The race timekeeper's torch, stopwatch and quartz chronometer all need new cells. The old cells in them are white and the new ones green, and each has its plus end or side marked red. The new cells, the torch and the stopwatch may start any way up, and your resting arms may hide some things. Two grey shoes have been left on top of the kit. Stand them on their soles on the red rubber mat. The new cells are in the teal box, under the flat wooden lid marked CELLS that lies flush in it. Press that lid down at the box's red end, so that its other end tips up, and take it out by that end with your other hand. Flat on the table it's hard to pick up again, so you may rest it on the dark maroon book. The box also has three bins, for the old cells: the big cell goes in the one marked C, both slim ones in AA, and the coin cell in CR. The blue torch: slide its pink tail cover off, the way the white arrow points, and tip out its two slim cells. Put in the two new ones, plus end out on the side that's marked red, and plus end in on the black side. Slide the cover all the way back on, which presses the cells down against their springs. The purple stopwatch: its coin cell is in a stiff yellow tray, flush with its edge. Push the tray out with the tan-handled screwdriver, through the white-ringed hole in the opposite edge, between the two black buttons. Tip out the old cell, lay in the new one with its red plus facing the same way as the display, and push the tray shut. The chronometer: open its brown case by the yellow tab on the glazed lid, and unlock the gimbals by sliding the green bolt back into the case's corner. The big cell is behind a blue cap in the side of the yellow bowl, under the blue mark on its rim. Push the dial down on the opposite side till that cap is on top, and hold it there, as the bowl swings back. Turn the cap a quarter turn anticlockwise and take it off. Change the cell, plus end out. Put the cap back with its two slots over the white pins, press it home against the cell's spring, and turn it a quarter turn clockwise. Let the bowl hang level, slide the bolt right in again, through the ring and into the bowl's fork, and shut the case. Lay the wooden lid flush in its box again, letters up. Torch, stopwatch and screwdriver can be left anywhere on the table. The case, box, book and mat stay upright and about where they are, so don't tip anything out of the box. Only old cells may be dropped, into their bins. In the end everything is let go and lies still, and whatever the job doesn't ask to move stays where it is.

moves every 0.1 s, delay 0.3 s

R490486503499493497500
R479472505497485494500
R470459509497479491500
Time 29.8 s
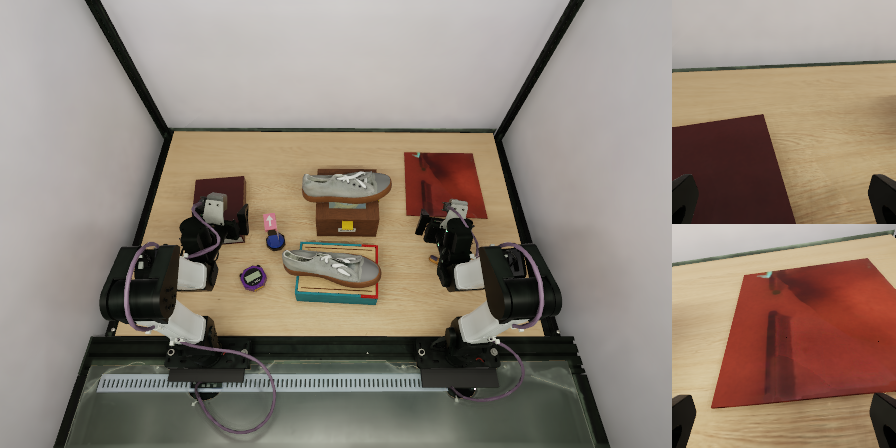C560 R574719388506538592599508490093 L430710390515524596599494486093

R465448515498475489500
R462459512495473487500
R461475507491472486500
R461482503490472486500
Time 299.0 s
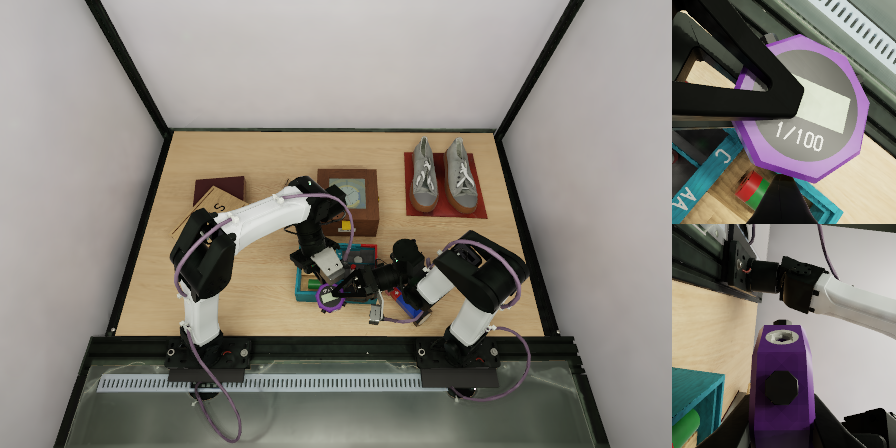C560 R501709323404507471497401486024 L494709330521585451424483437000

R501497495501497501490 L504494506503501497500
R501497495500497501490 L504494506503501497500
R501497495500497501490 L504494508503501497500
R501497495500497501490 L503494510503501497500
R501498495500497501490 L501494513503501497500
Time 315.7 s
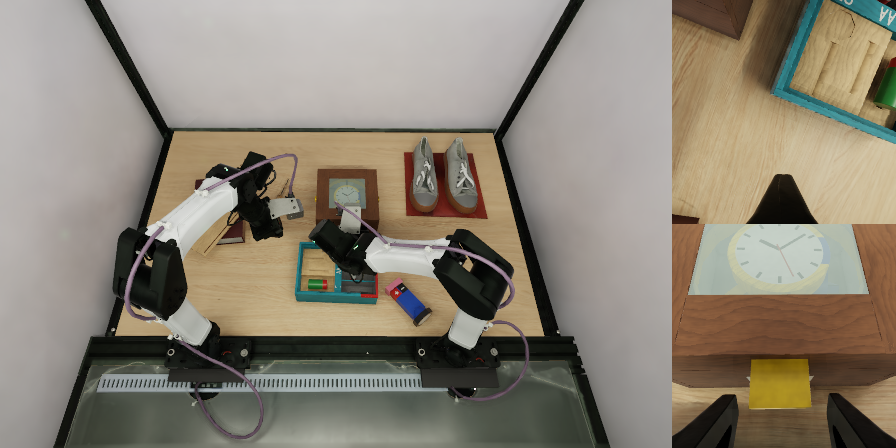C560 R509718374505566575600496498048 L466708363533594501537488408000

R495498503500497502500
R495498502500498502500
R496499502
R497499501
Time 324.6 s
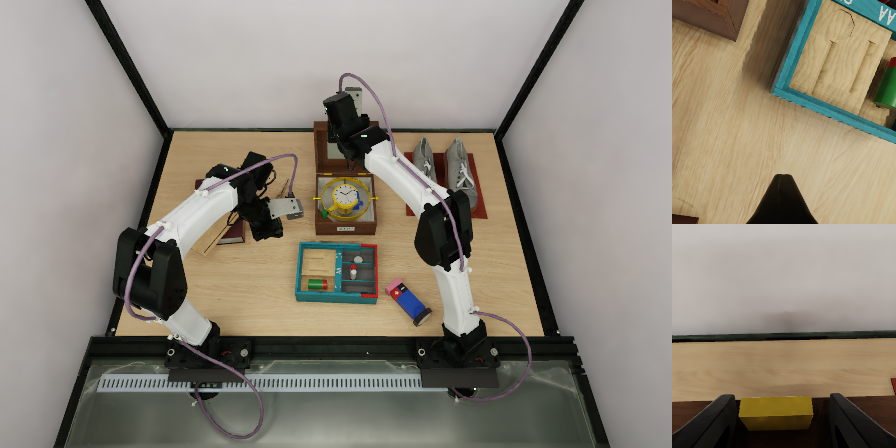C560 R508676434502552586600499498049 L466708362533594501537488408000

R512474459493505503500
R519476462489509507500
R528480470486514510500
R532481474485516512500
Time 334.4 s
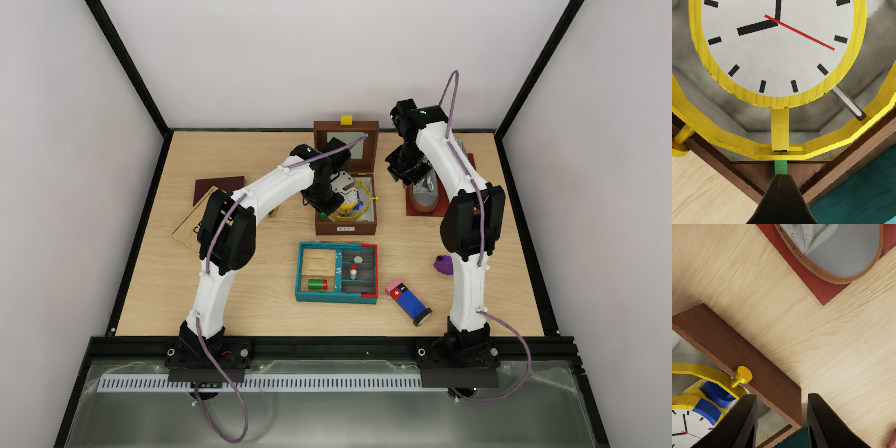C560 R547702402499600508571507430027 L496717388510598515573503432000

L493503494497500502500
L493503495497500502500
L494503496
L495502497
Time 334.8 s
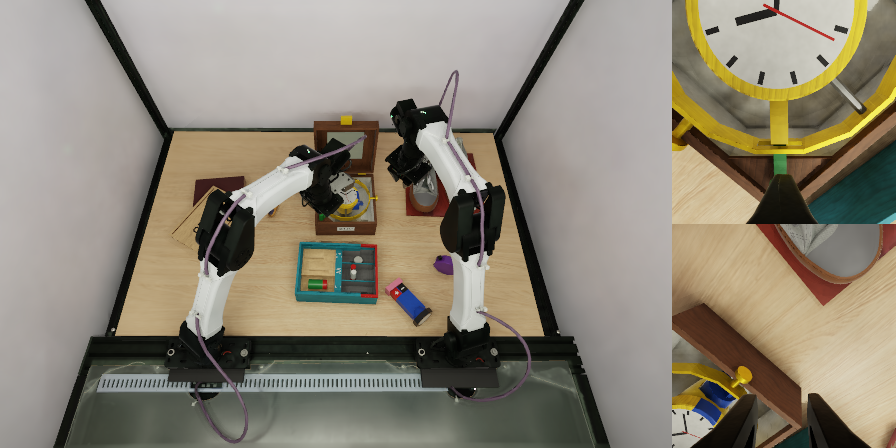C560 R547702402499600508571507430027 L495717387509599514573503432000

L497501498
L498501499
hold
hold
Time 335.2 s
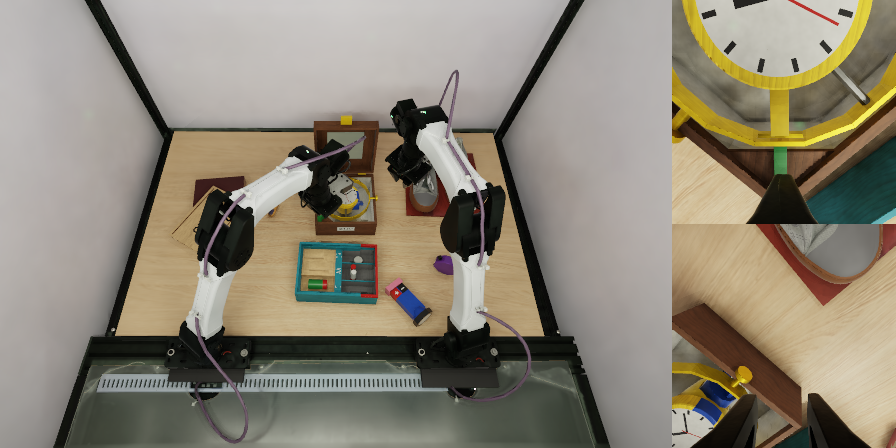C560 R547702402499600508571507430027 L494718386508599513573503432000

hold
L504486505500498499500
L507472510499496498500
L506473515498488495526
L506485520496481491526
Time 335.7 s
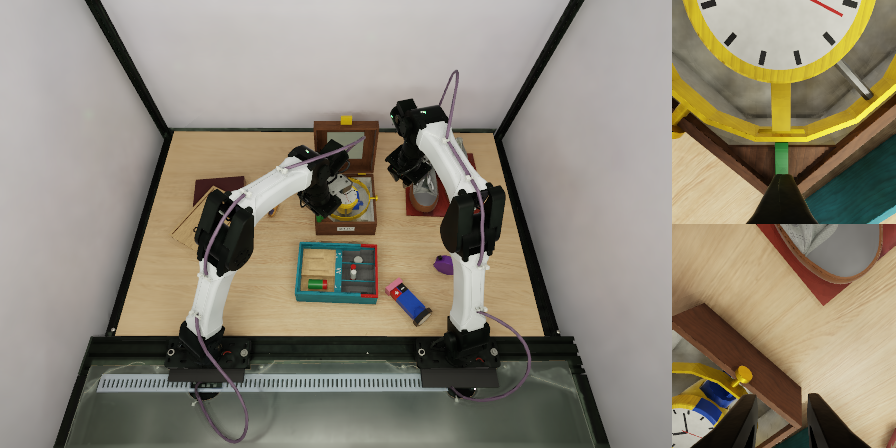C560 R547702402499600508571507430027 L494718386508599512573503432000

L501506516492476491540
L502515517491473490540
L507513520492472488540
L511507522494471486537
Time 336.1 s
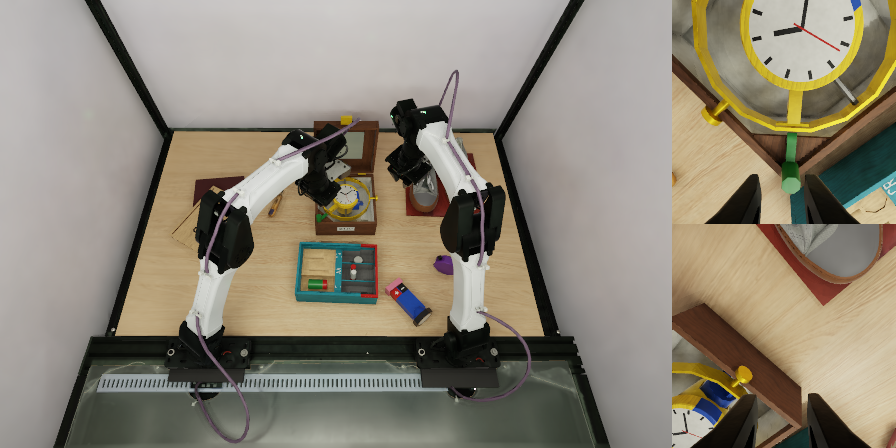C560 R547702402499600508571507430027 L492709389510599511581498441033

L513504525496471485522
L513504527497470485511
L514505529497470485500
L514507530497470485500
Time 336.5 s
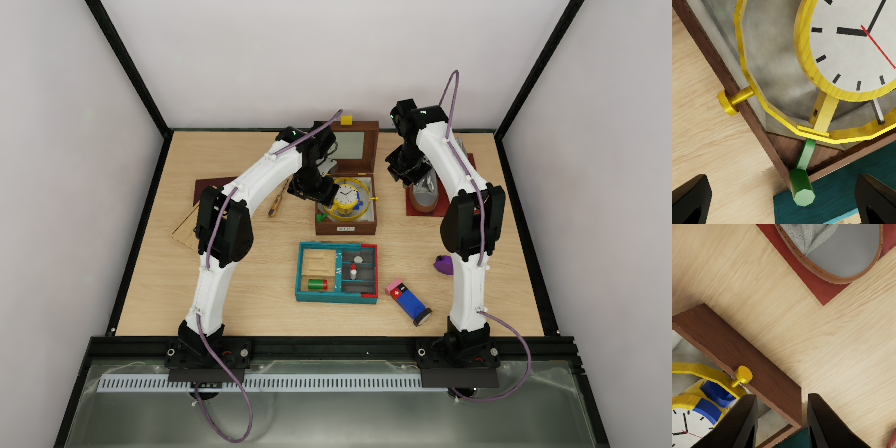C560 R547702402499600508571507430027 L490712392515599505593488465088

L514512526498477487500
L515514523500484490500
L515515518502490492500
L515518514501493494500
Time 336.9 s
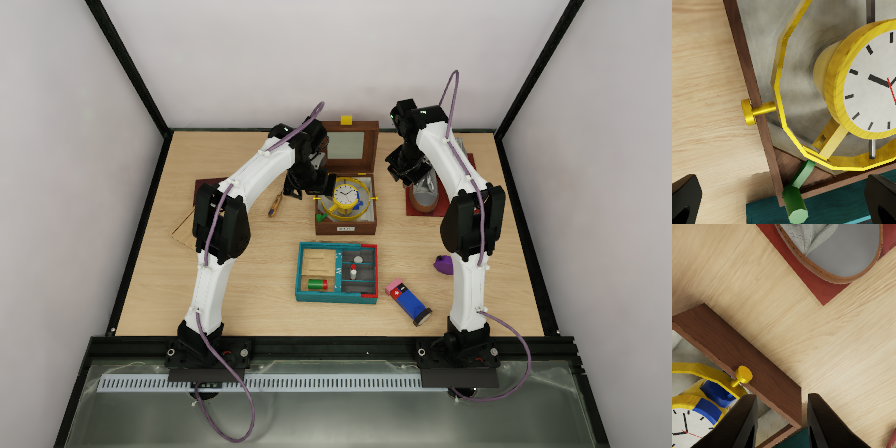C560 R547702402499600508571507430027 L489712397522597505597478491089

L513520512501495495500
L513517513502495495500
L512517513502496495500
L511514512502497495500
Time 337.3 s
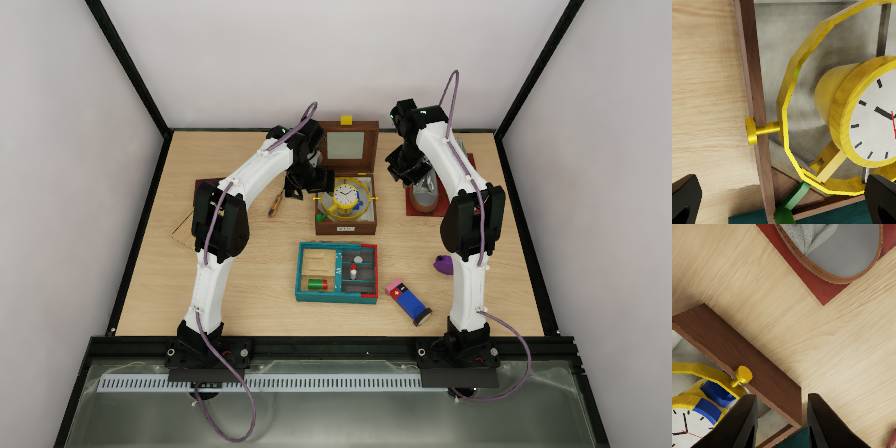C560 R547702402499600508571507430027 L489714398525597506597475499089

L512510513502498495500
L511509512502498496500
L511508512502498496500
L511508511502498496500
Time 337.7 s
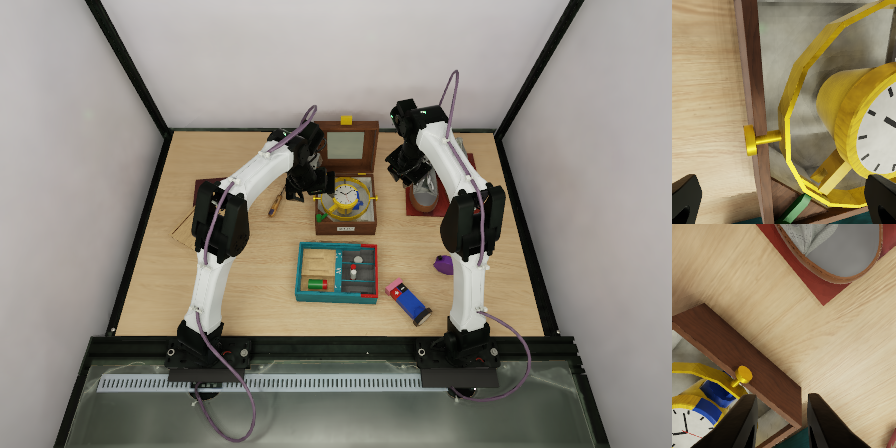C560 R547702402499600508571507430027 L490717399526596506597474500089

L511509511502498496500
L510508510502499497500
L507505508502499498500
L505500505
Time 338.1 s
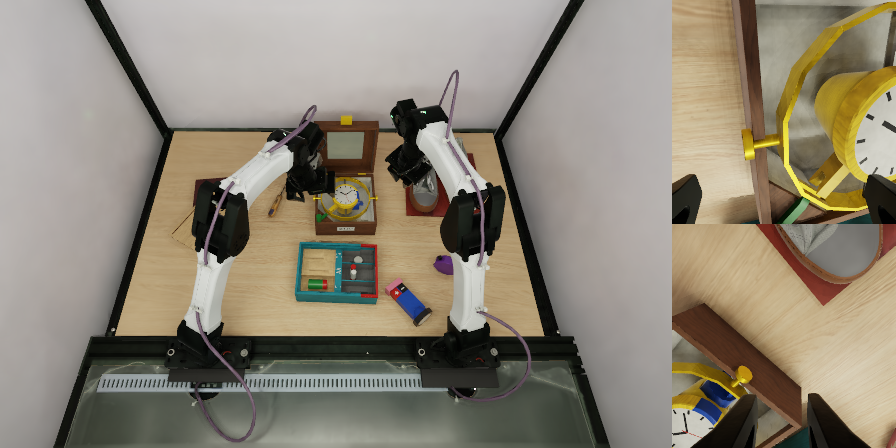C560 R547702402499600508571507430027 L491718399527596506596473501089

L504496503
L503495501
L502496500
L501496500
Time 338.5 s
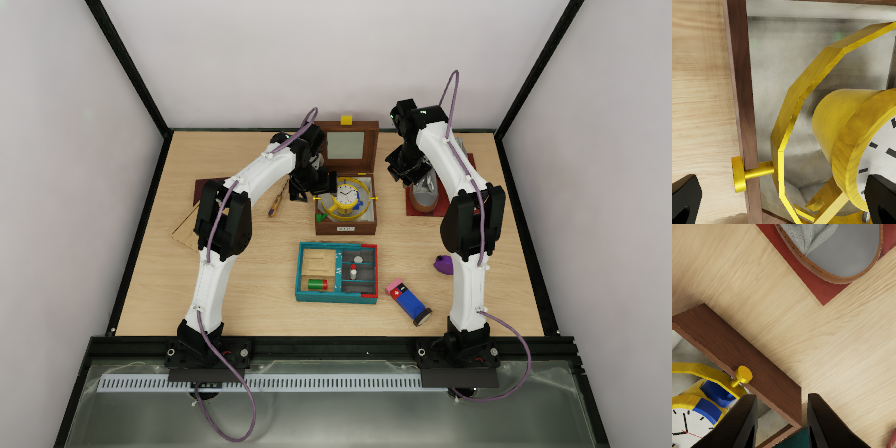C560 R547702402499600508571507430027 L492720401528596507596471503089

L501496500
L501496500
L501496500
L500497500
L500498500
L499498499
L499498499
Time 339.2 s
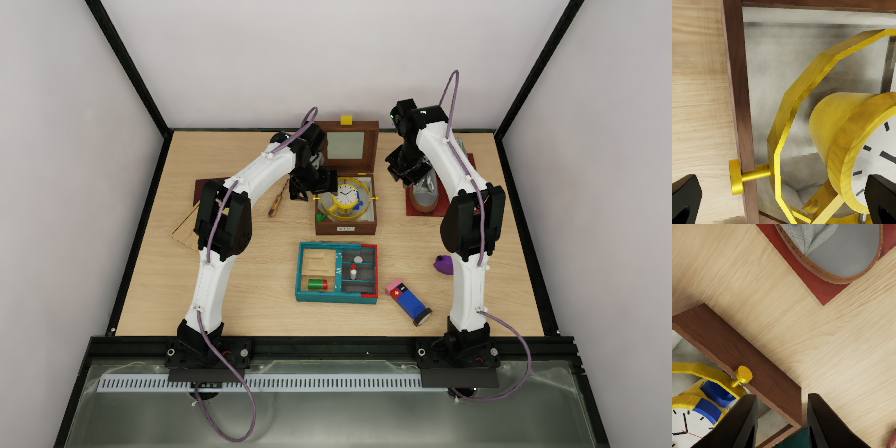C560 R547702402499600508571507430027 L492720402529595508596471503089

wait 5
L497506499
L495513499
L494520499
L494526499
R485501500502500500500 L497524502
R470501500504500500500 L500521504
R463502500504500499500 L502519504
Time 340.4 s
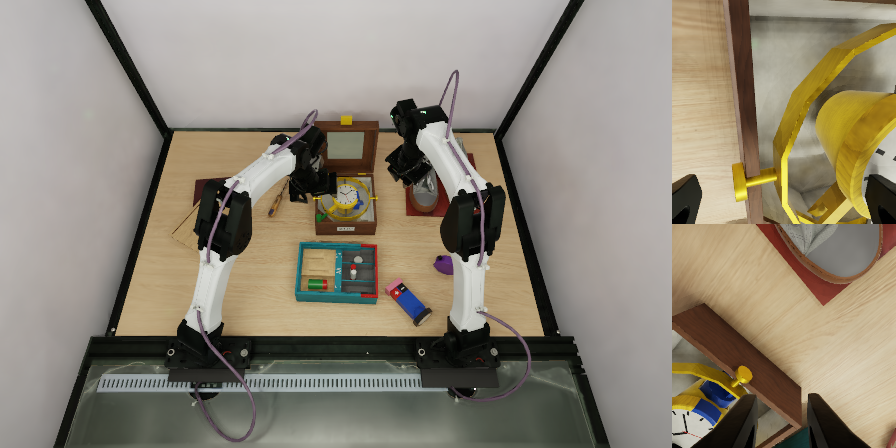C560 R547702402499600508571507430027 L491724401528596506596472503089

R453501501506499500500 L507519504
R454502504507500501500 L510520504
R459502509508502501500 L512520504
R471502511507503501500 L511521504
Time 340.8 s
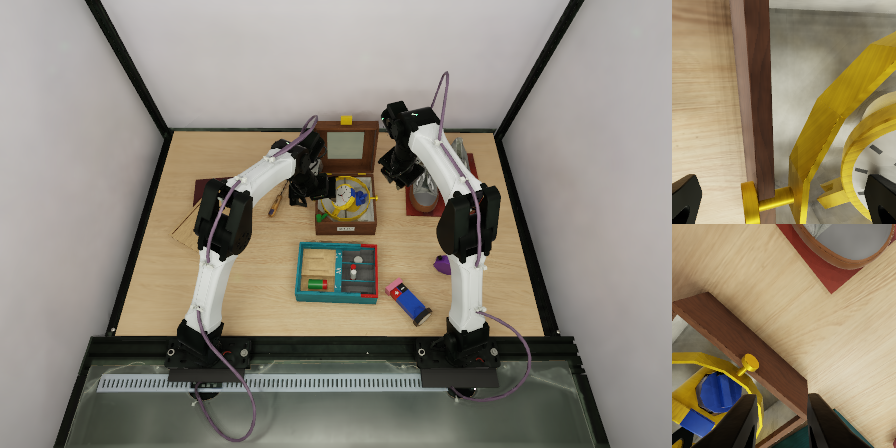C560 R537702399500600510573507432027 L491726401528596507596472503089

R475503513507503501500 L510521504
R477504513506502501500 L510521503
R476505513505501500500 L510521503
R475506512505501500500 L510520503
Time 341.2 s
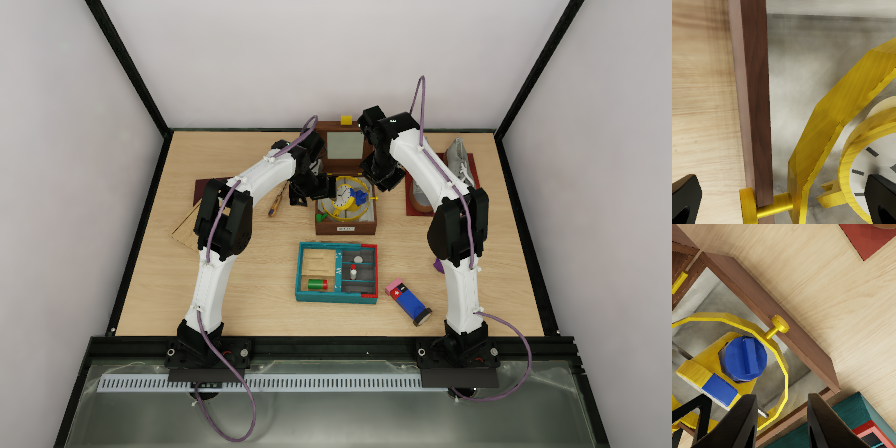C560 R529701398500599513573510432027 L491726401528596508596471503089

R478508512504501500500 L510520503
R482510510 L509518503
R484509511 L508513502
R483508511503500500500 L507509501
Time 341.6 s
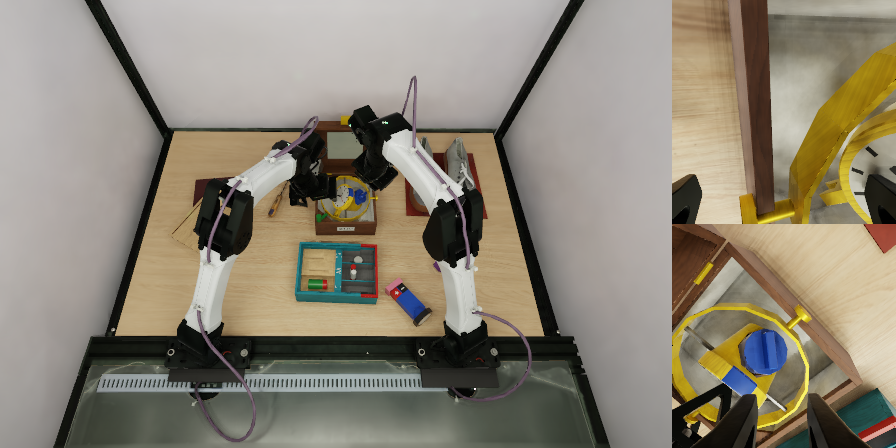C560 R524700399500599517572512432027 L492728402528596508596472503089

R483509509 L505505500
R485508508 L503502498
R487508509 L502500498
R490508510 L502499498
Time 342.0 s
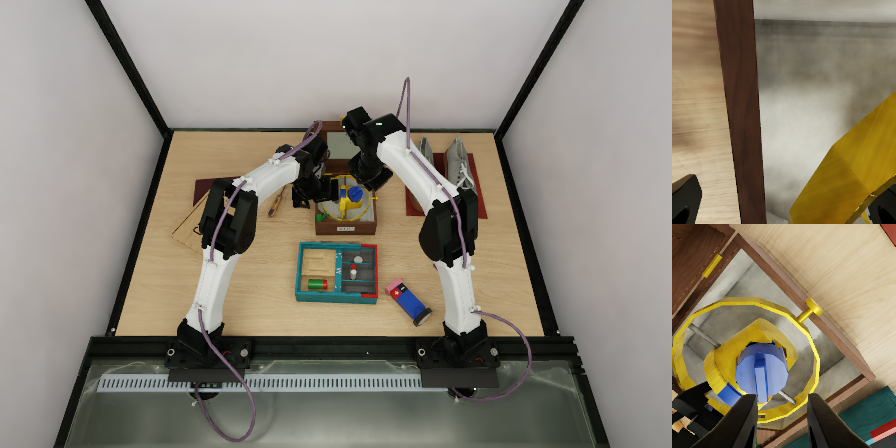C560 R521700399500598518572513432027 L493731403528596509596472503089

R492509509 L501499498
R493509509 L501499498
R493509508 L502499498
R493509508 L501499498
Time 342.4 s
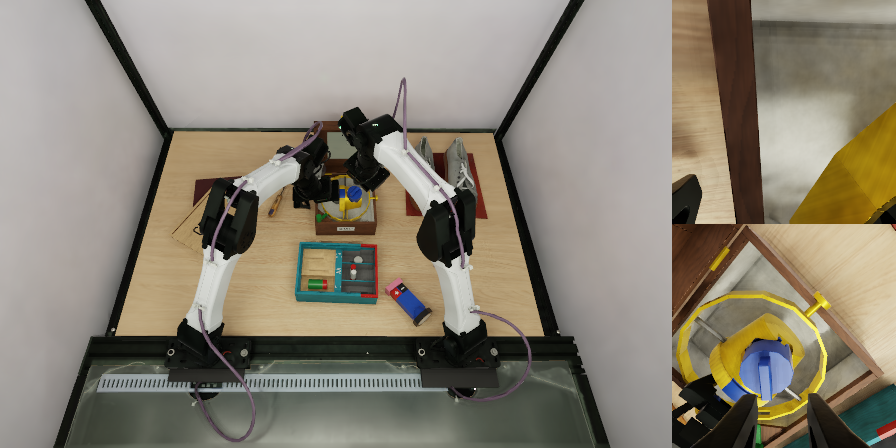C560 R520700400499598519572514432027 L493732403528596509596472503089

R493509507 L501499498
R494505505 L501499498
R496500504 L501499498
R498497503 L501499498
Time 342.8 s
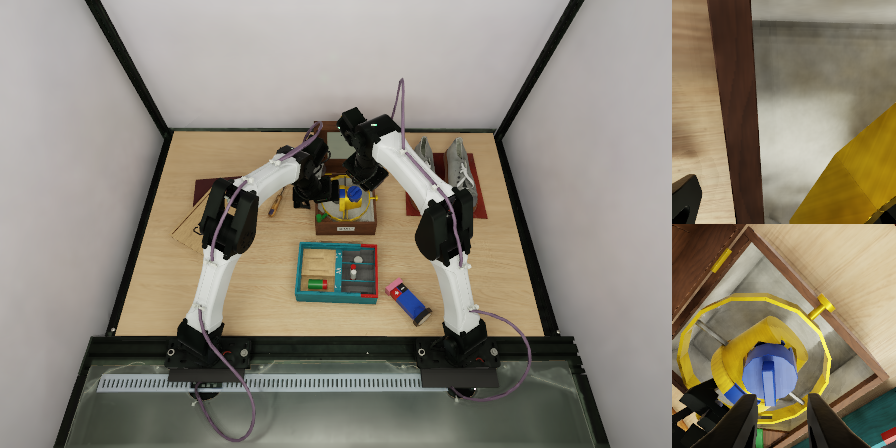C560 R519702401500598518572512432027 L493732403528596509596472503089

R500497502 L501499498
L501499498
L501499498
L501499498
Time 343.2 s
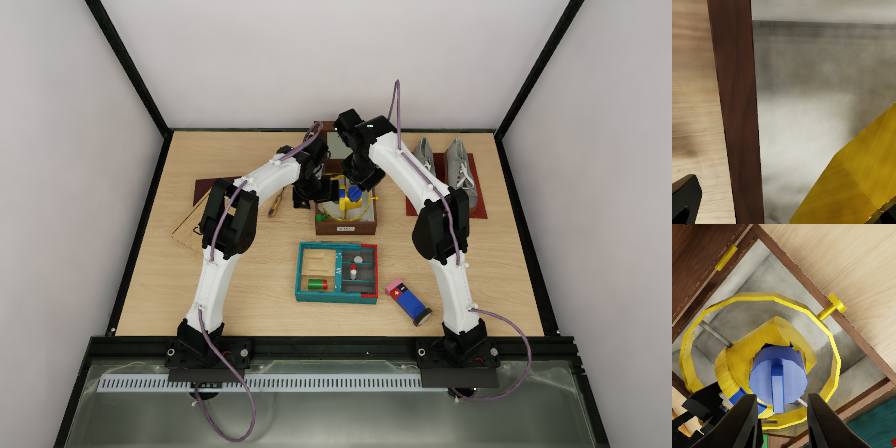C560 R518703402500598520572514432027 L493732403528596509596472503089

L501499498
L501499498
L501499498
L501499498
L501499498
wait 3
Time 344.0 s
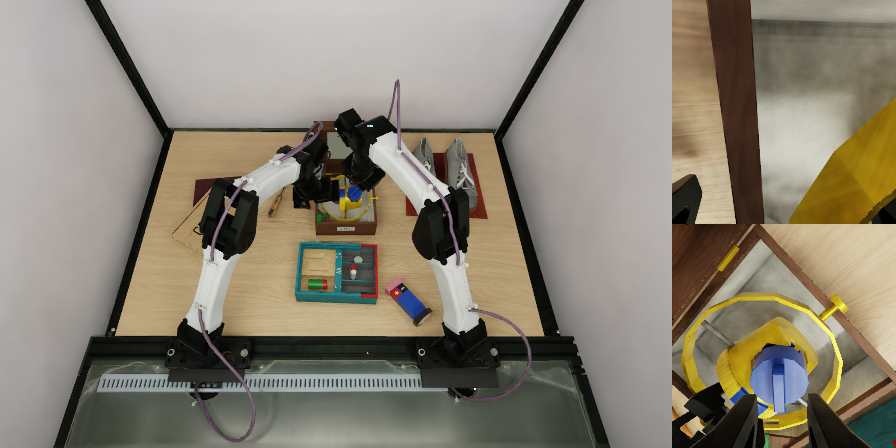C560 R518703402500598520572514432027 L493732402528596509596472503089

hold
R497505499502501498500
R494510499503501496500
R493514499503501494500
R494514497501501495500
R496514498501501495500
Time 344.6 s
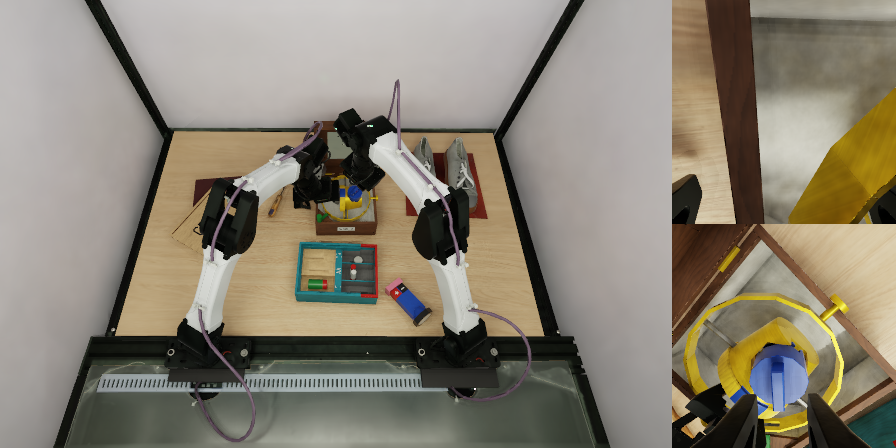C560 R518703403501598521572514432027 L493732402528596509596471503089

R499517499500502495500
R500520498500502494500
R498522497499501494500
R497524496499501493500
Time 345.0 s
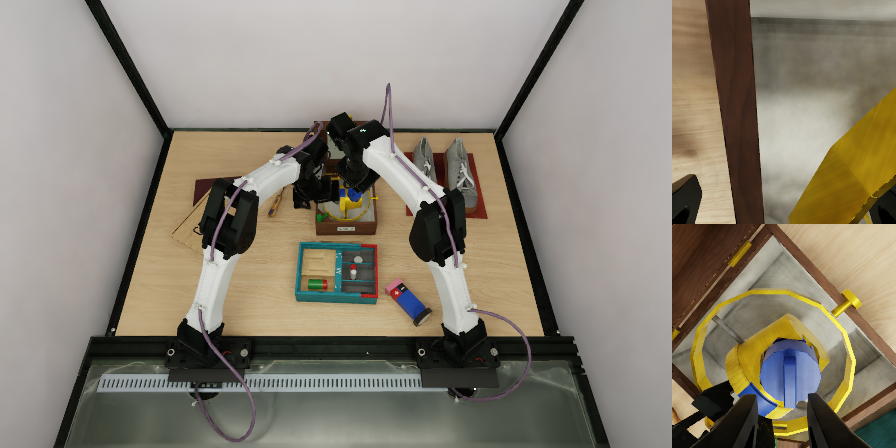C560 R516704402504597525572515433027 L493732402528596509596471503089

R497523497499501493500
R499523498498501494500
R501521497497501495500
R503519497497501496500
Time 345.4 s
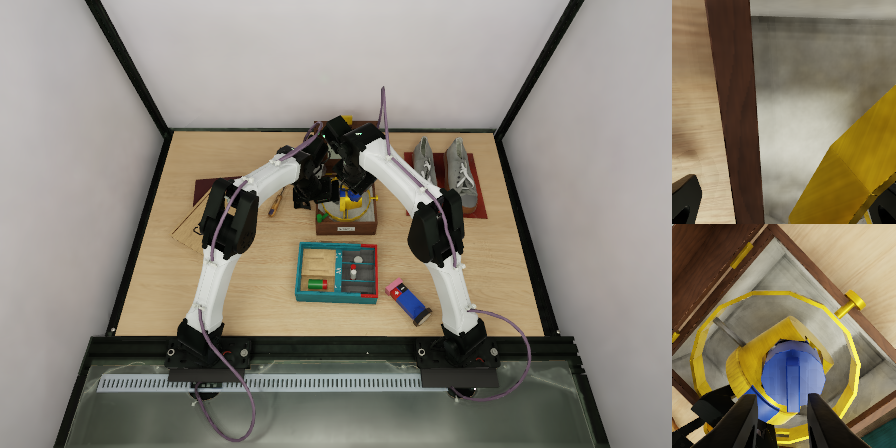C560 R514705402507596527572514433027 L493732402528596508596471503089

R503516497497501497500
R503516497497501497500
R503516497497501497500
R502514497497500497500
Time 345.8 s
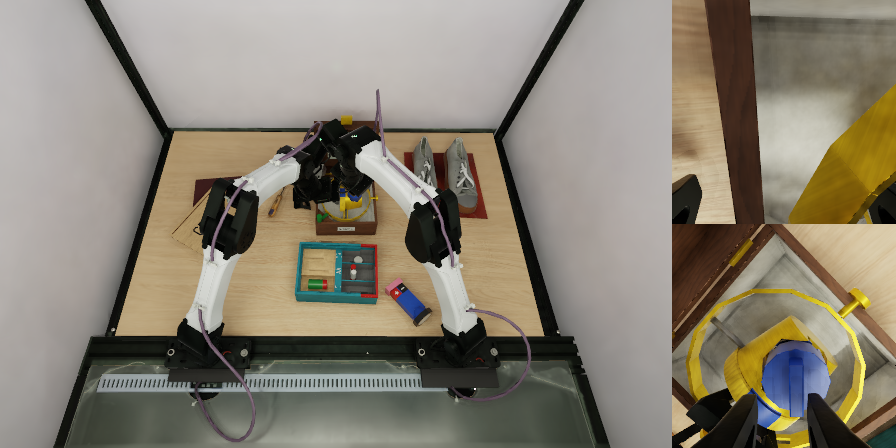C560 R514706402508596527572513432027 L493732402528596508596471503089

R501511498498500498500
R500505499
hold
R499498500
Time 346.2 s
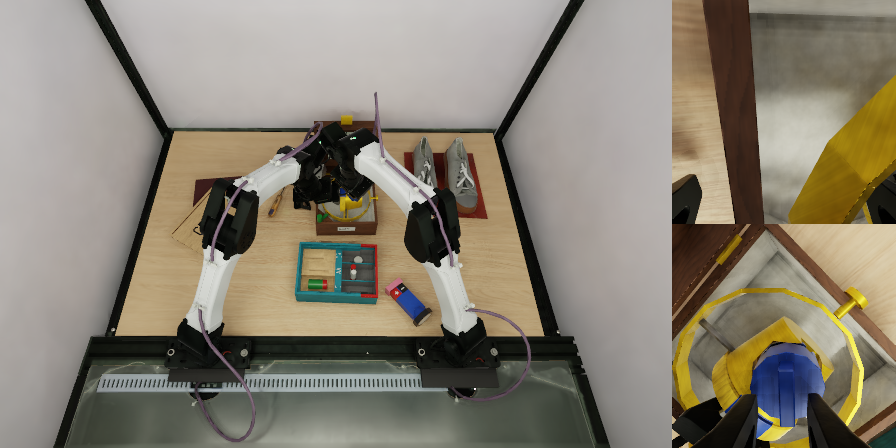C560 R514710402510596525572510432027 L494732402528596508596471503089

R499498500
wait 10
R500499500500500500473
R500499500500500500473
R500499500500500500487
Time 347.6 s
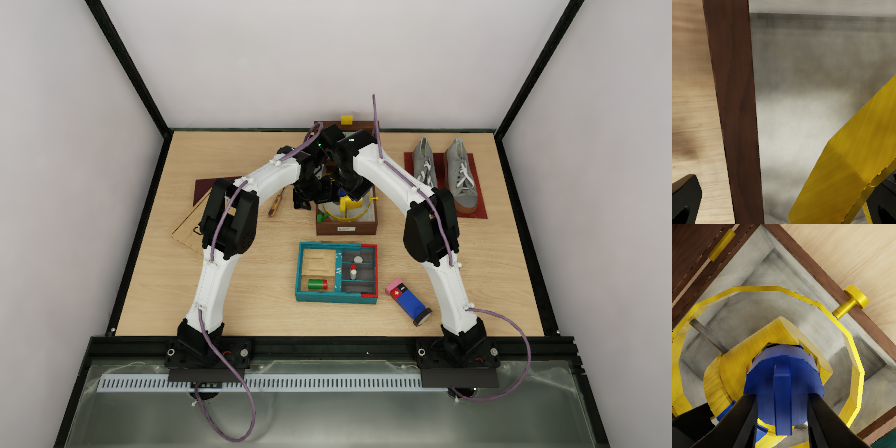C560 R514711402511596524572509432027 L494732402528596508596471503089

R500498500500500500493
R500498500500500500493
R500498500500500500493
R499498500500492498493
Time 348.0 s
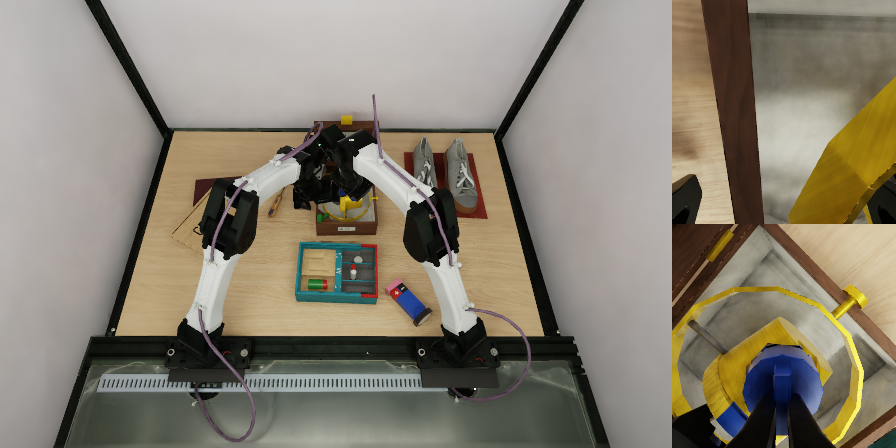C560 R515711402511596524572509431007 L494732402528596508596471503089

R499498499499484496493
R499498499499476495493
R499498499499472495493
R499498499500469496493
R499497498500468497493
R499497498500467498493
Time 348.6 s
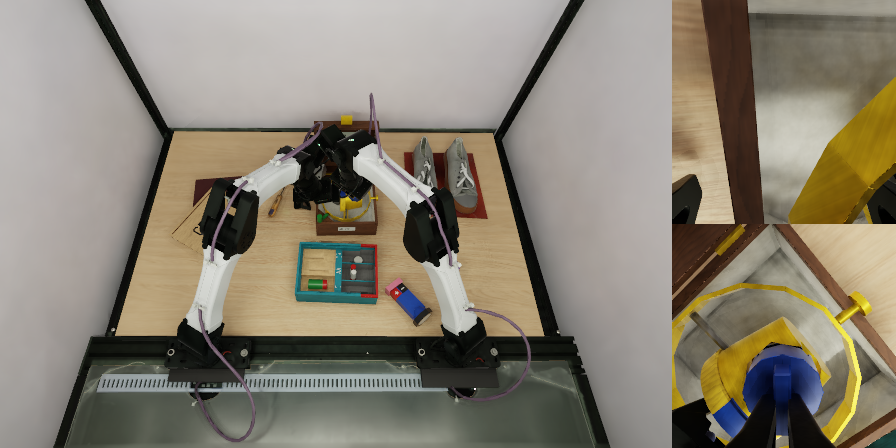C560 R514711402512596525584504446007 L494732402528596508596471503089

R499497498500467498493
R498497498499467499493
R497497498499467500493
R497497498499467500493
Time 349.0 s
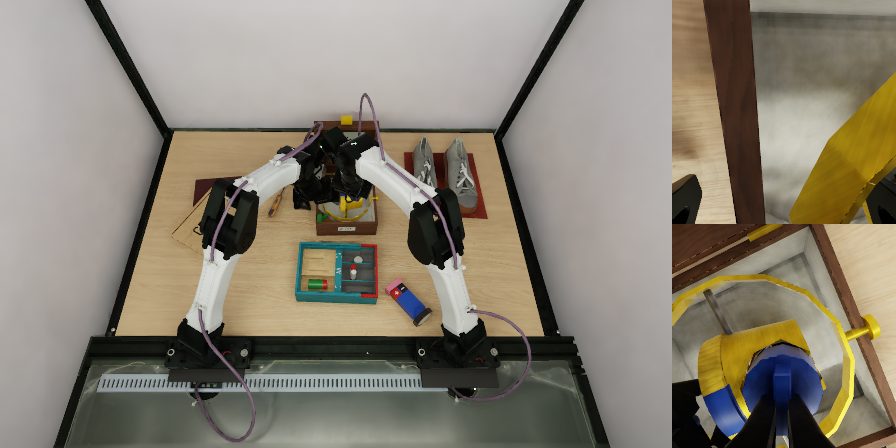C560 R514711401509595529595500468007 L493732402528596508596472503089

R497497498499467501493
R497497498499466501493
R497497498499466501493
R497497498499466501493
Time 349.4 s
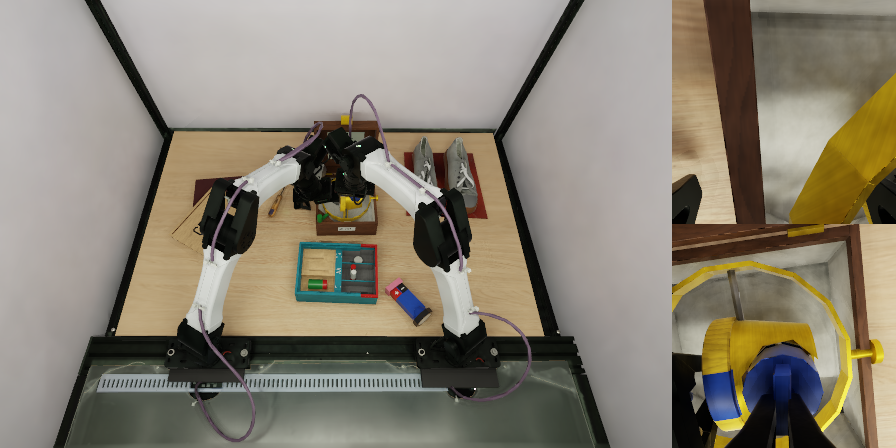C560 R514711401505595530600496496007 L493732402528596508596472503089

R497497498499466500493
R497497498500466500493
R497497497500466501493
R497497497500467501493
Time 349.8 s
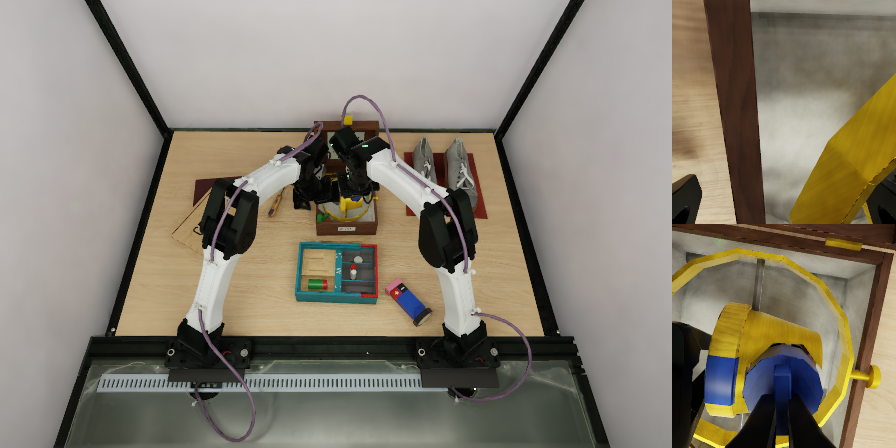C560 R514711400498596529597494525007 L493732402528596508596472503089

R497497498500467501493
R498497498500467501493
R497497498500466501493
R497497498500474501493
